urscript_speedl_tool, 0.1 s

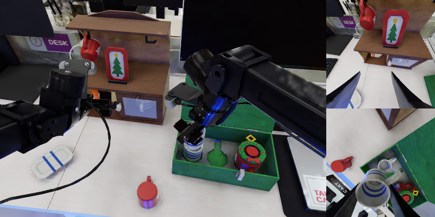R 79 451 343, -18 97 18, 70 0 71, 54. L -198 425 435, 1 55 83, 100 2 -2, 73. Camera 607, 0 72 69, 100 0 0

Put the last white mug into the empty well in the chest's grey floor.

speedl(in_tool([-0.086, 0.111, 0.018, -0.02, 0.00, 0.08]), a=5) # right
rq_move(129) # right
speedl(in_tool([-0.078, 0.062, -0.034, 0.01, -0.44, 0.03]), a=5) # left
rq_move(39) # left
